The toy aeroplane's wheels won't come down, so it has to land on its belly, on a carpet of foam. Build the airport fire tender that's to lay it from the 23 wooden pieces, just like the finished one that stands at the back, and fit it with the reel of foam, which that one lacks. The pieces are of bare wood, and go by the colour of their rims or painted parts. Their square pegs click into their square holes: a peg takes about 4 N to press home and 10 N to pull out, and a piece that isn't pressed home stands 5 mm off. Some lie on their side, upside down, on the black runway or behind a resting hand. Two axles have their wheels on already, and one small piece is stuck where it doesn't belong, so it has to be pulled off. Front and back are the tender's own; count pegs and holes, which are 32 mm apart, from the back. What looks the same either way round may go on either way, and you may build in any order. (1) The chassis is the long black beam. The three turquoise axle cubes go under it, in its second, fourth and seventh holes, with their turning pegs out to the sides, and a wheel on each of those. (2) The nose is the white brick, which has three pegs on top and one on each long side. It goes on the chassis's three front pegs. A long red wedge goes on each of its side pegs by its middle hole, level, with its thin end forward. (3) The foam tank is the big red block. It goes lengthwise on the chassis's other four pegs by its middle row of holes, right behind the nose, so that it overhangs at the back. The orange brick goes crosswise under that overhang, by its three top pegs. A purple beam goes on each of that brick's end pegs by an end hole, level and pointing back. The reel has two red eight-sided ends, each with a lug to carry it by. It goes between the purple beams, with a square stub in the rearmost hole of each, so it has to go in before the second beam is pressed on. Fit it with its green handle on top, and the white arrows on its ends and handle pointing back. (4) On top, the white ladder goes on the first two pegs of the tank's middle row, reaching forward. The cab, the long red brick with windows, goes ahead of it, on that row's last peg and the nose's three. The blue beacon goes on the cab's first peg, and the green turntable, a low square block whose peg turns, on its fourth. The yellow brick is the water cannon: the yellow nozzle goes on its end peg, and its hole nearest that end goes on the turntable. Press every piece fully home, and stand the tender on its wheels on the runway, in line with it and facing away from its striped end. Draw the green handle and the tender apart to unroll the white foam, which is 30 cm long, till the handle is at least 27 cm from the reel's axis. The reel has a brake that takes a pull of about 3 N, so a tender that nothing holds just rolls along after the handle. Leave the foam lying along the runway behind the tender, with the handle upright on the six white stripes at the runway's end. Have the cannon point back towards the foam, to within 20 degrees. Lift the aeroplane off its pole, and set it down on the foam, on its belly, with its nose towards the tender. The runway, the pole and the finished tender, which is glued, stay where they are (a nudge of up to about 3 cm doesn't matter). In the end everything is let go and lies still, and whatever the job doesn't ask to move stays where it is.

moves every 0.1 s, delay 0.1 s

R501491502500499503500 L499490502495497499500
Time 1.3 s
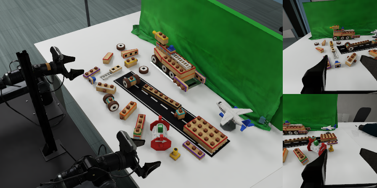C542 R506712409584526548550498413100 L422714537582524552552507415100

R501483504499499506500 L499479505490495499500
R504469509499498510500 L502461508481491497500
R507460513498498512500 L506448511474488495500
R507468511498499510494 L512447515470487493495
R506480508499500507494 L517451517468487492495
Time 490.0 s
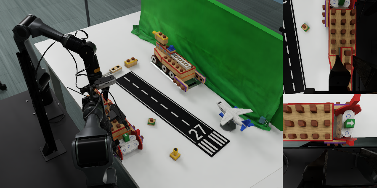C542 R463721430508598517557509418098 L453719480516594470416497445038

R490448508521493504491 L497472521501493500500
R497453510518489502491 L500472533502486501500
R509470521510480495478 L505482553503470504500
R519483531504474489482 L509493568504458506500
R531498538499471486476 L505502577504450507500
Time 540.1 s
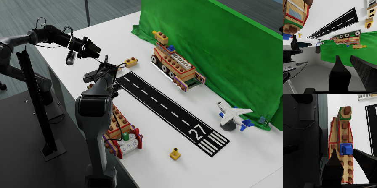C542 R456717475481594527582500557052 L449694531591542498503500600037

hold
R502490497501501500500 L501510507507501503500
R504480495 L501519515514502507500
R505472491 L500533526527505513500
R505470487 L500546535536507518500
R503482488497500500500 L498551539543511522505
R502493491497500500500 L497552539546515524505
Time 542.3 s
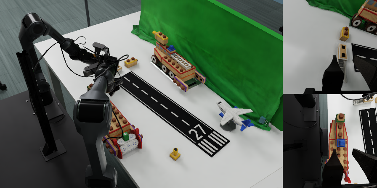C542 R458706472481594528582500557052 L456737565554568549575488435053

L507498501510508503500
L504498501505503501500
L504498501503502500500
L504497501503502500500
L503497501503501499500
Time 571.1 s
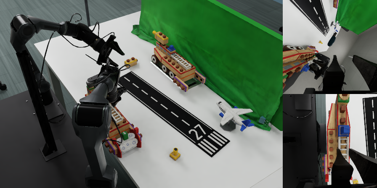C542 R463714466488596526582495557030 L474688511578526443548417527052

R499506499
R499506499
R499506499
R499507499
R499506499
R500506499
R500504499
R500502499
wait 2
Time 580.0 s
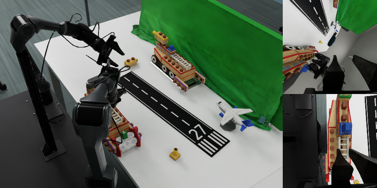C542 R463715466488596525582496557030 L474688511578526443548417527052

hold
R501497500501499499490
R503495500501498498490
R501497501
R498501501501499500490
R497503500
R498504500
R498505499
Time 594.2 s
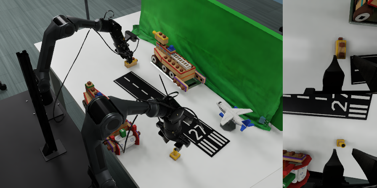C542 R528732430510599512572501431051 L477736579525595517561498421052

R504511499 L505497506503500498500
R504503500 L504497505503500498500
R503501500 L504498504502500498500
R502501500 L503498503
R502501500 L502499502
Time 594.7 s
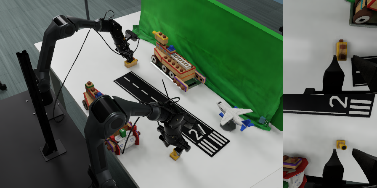C542 R529734429510599512572501431051 L478736580526595519561499421052

hold
hold
hold
hold
R501509501 L503508502
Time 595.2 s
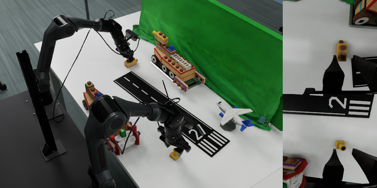C542 R529735429511599513572501430051 L478735581527594520561499421052

R502516502 L505515504
R503519503500501499500 L506518505501501500500
R502512503 L504512503
R502510503 L503509503
R501509503 L502508502
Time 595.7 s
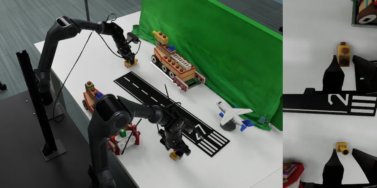C542 R530740430512598513571501430051 L480741582527594520561499421052

R501510503 L502509502
R501510502 L502509502
R501509503 L503509501
R500509503 L503508502
R500508503 L503507502
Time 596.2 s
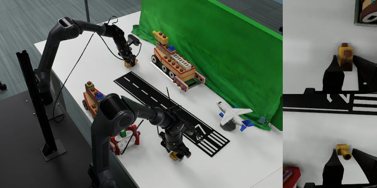C542 R531744430512598512571500430051 L481744583527594520561500421052

R500505502 L502504501
R499502502 L501502500
R499501502500499501460 L500500500500500500460
R499501502500499501460 L500500500500500500460
R499500502500499500464 L500500500500500500463
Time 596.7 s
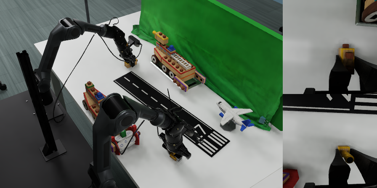C542 R531746430512598513571500430034 L482746583527594520561500421034

R499500502500499500471 L500500500500500500470
R499500502500500500471 L500500500500500500470
R499500501500500500471 L500500500500500500470
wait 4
R499489501 L500489499
R499478500 L500478499
R482476517508512510490 L506468478503510499490
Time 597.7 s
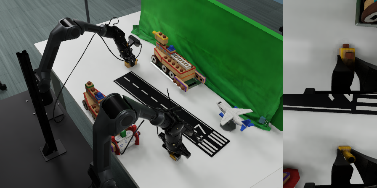C542 R530745431512599513572501430030 L482745584527594520561500421031

R466476535516523518490 L511460457505520498490
R452477550521530526490 L514458438508529497490
R447475556522532530490 L512462427509533496490
R446469558521531532490 L507466423509533495490
R447464558520529533490 L505466424510533494490
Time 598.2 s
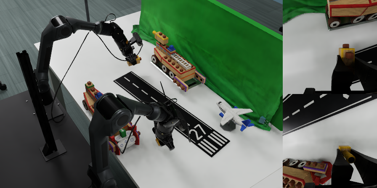C542 R512737448487593534534537414030 L487729562538591518529507404031

R449458556519527535490 L499467424511534493490
R451453554518525536490 L495468424511534492490
R453447551518523538490 L488471424511534492490
R454442550517521539490 L483472424511535491490
R456435546517518541490 L476474425512535490490
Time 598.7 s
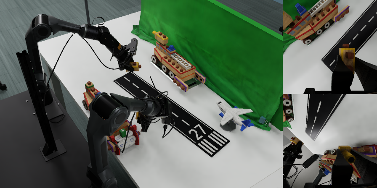C542 R493724468465572560481557420030 L485717535552584511486521403031

R458431543517516542490 L472477427513536489490
R465441537514511534490 L467480431513535488490
R470453533511507525490 L464483436513534488490
R480470523508503513490 L467487449510528489490
R488481516506501505490 L471491460508522491490
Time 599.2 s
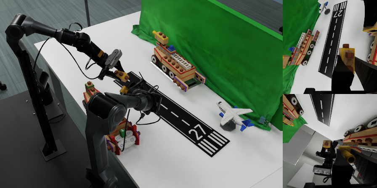C542 R477705484451541577441549436030 L474709506566575495446543428031

R496489509504501501490 L482495477504512494490
R501492505 L491497488501506497490
R503493503 L496498496
R502494502 L497499497
R502494502 L497499498
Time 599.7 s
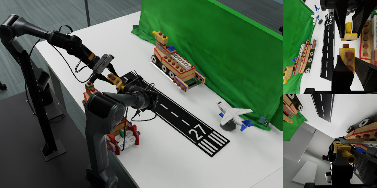C542 R475703487450538578439549438030 L469707499569571489438551440031

R502494502 L497499498
R502494502 L498500498
R502496501 L499500498
R501497500
hold
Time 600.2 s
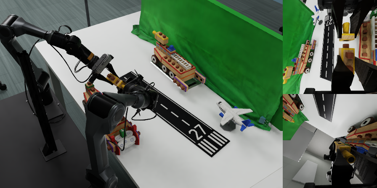C542 R475702487451537579439550439030 L468707498570571489439550439031

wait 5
R498498499
R496497498
R495498500
R494499503
R494500504
R495500504500500500490
R498501503
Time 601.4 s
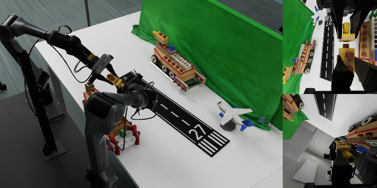C542 R474701488450536579439551439030 L468707498570571488439550439031

R500502503
R501502502
R500502502
R500503502
R500502502
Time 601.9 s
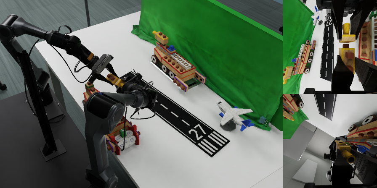C542 R474701488450536579439551439030 L468707498570571488439550439031

hold
hold
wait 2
R502501497
R504501495500500502490
R503501494
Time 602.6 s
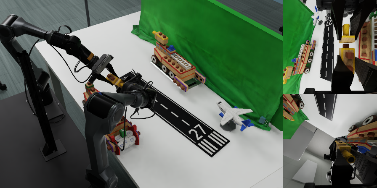C542 R474701488451536579439551439030 L468707498570571488439550439031

R500502497
R496502500
R495503501500499500490
R495503502
R497504501
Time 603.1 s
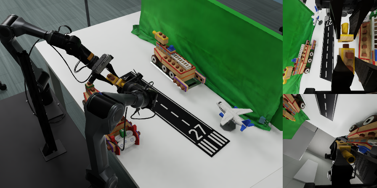C542 R474700489451535580439551440030 L468707498570571488439550439031

R499504500
R499504500
R500504499
R500504499
R500503499
R499502499
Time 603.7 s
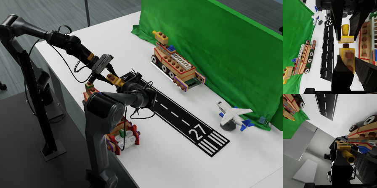C542 R474701489451535580439551440031 L468707498570571488439550439031

R499502499
R499502499
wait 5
R499500501
R499500503
R498500503
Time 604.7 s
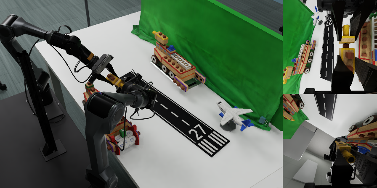C542 R474701489451536579439551439031 L468707498570571488439550439031

R498500503
R499499503
R499500503
R499500502
hold
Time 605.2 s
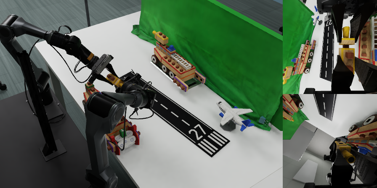C542 R473702490451536580438550439031 L468707498569571488439550439031

hold
hold
R498500503 L501499499
R495500505500499500490 L502497498
R494501505 L503495497499500498490
R492501506500498501490 L504493495499500497490
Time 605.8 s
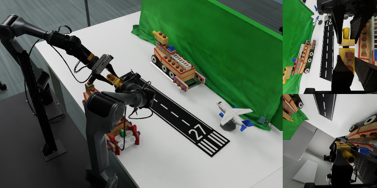C542 R472702490451536580438550440031 L468707498569571489439550439031

R492500505 L505491494498501497490
R491499504 L507489493498501496490
R490499504500497501490 L508486491498501494490
R491499503500497501490 L509486492498501494490
R491498503500497501490 L509486492497501494490
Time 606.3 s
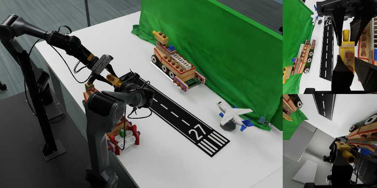C542 R471703491451536579439550439031 L468707498569572489438550439031

R491498503500497501490 L509486491497501494490
R491498503500497501490 L509486491498501494490
R491498503 L509486491498501494490
R491498503500497501490 L509486491497501494490
R491498503 L509485491497501494490
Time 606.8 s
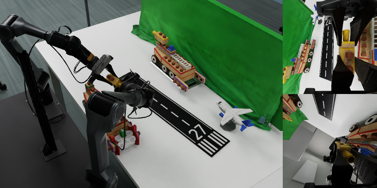C542 R471703491451536579439550439031 L468707498569572489438550439031

R491498503 L509486491498501494490
R491498503 L509485491498501494490
R491498503 L509485491497501494490
R491498503 L509486491497501494490
R491498503 L509485491497501494490
R491498503 L509485491497501494490
R491498503 L509485491497501494490
R491498503 L509486491497501494490
R491498503 L509485491497501494490
R491498503 L509485491498501494490
R493498502 L507488493498501495490
R495499501500498501490 L505491495498501496490
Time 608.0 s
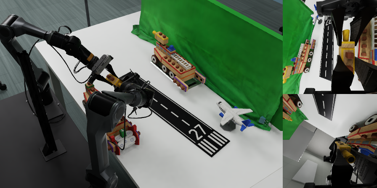C542 R471703491451536579439550439031 L468707498569572489439550439031

R496499500 L504493496499501497490
R497499500500499501490 L503495497499501498490
R499499499 L502497499499500499490
R500500499500500500490 L500498500
R501500499 L500499500500500500490
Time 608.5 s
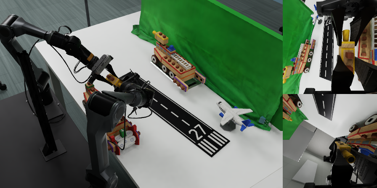C542 R471703491451536579439550439031 L467707498569572489438550439031

hold
hold
R499500499500499500523
R499500499500499500523
R499500499500499500518
hold
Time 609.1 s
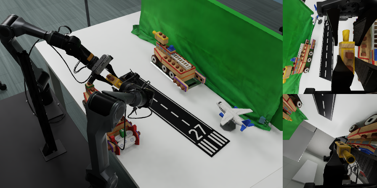C542 R471703491451536579439550439052 L467707498569572489439550439031

hold
hold
hold
hold
hold
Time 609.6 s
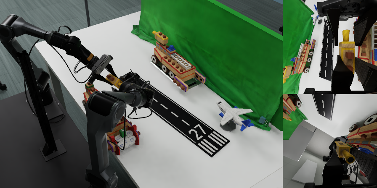C542 R471703491450536579439550438052 L468707498569572489439550439031

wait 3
R505496493
R509494488
R510492485
R506492488
R504492489
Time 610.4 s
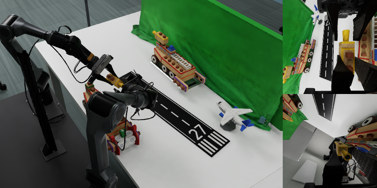C542 R474702488450536578439550438052 L468707498569572489439550439031

R503493490
R503493490
R503493490
R503494490
R503494491
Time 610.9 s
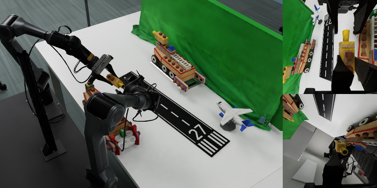C542 R476701485449536578439550438052 L468707498569572489439550439031

R503494491
R501494494
R500495496
R499496497
R499496498
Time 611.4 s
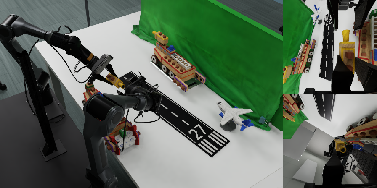C542 R477700483449536578440550438052 L468707498569572489439550439031

R499496498
R499497498
R499497498
hold
hold
hold
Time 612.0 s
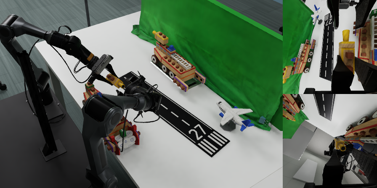C542 R477699482450536579439550438052 L468707498569572489439550439031

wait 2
L504511505499498505490
L508521509499497510490
L512542517496494520490
L515560524494492529490
R494500499501495494500 L513570527490492532490
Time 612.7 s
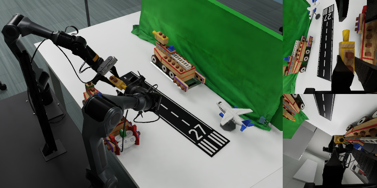C542 R477699482450536579439550438052 L471714502560579490435540435031

R488501497502490488500 L509573526486492533490
R480501494504481478500 L505561521486493526490
R474499492507473470500 L502548515487495520490
R474499489509467464500 L499528508492497512490
R476500487510464461500 L498514503495498506490
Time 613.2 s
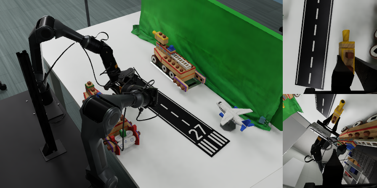C542 R471700479443545569466563430052 L474738511529594481434505425031

R482501485510463461500 L497507501497499503490
R487502484511462461500 L498505500
R490505484511461462500 L498505500
R493507484511460462500 L498505501
R495509485510460463500 L497505501
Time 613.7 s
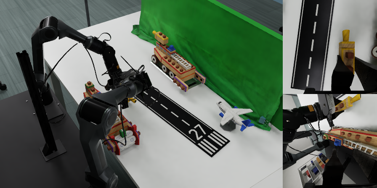C542 R463702472442568545539571442052 L475740511527594479435502424031

R497510485510459463500 L498503500
R499513486510459464500 L498502500
R501514487510458465500
R506514489509457466500
R509514491508456467500
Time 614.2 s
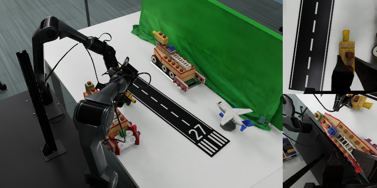C542 R461708464460588524589544490052 L475740511526594478435501424031

R512512494507456469500
R513509497506457470500
R512506500505464476500
R511503502504470480500
R507501504503482488500
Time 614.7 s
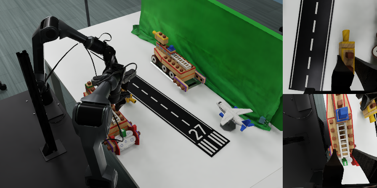C542 R465713459485598512589508546052 L475740511526594478435501424031

R504499506503491494500
R501499507503496497500
R500498507503498498500
R500498507503498499500
R500498507503499499500
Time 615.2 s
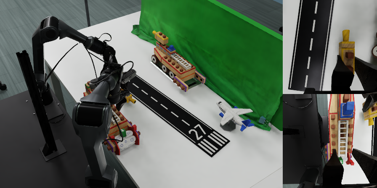C542 R467713459490599512584502555052 L474740511526594478435500424031

R500498506503499499500
R500499505
R501499503
hold
hold
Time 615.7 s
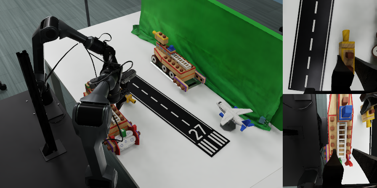C542 R467713460490599514583500556052 L474740511526594478435500424031

hold
L500504500
L500508500
L501510500501500500490
L501510500
L503507501
L504506502
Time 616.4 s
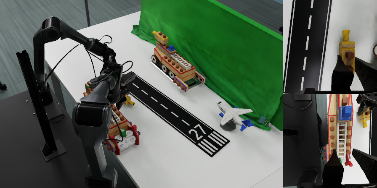C542 R467713460490599514583500556052 L473744511524595478435498424031

L505507502
L505506501
L505504501
L505501501
L504500501
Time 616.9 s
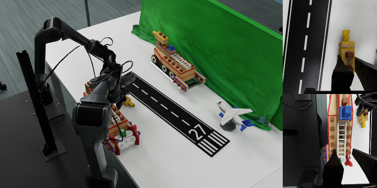C542 R467713460490599514583500556052 L473746511524594478435498424031

L504500501
L504500501
L503500501
L502500500
hold
